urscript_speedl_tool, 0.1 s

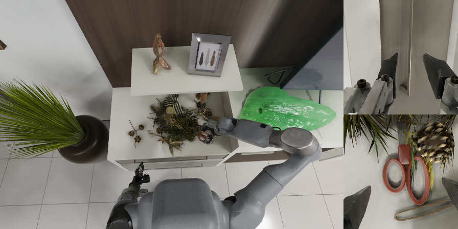R 217 1218 380, -24 96 11, 39 -1 92, 88. L -206 1315 208, 13 60 79, 3 79 -61, 32. Camera 1258, -1 91 40, 100 1 0

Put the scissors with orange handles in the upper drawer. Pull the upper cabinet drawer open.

speedl(in_tool([-0.003, 0.001, 0.071, 0.00, 0.00, 0.00]), a=5) # right
rq_move(0) # right
speedl(in_tool([0.002, 0.007, 0.036, 0.00, 0.00, 0.00]), a=5) # left
rq_move(168) # left
